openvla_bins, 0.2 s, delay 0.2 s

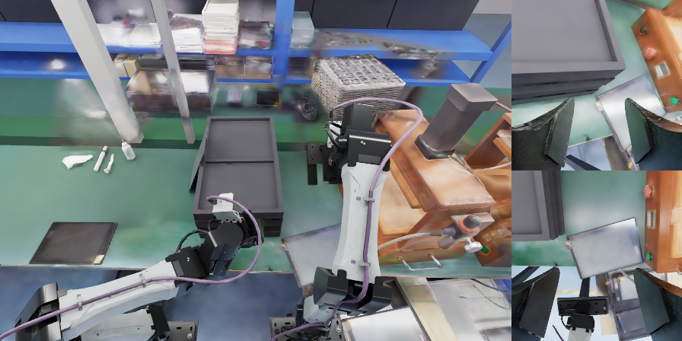R 197 27 681, 1 12 99, 100 -1 -1, 87. L -12 150 731, 35 -49 80, 88 -12 -46, 60. Camera 865, 1 -66 -75

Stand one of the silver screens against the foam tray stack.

128 128 128 128 128 128 255 138 146 132 117 141 120 177
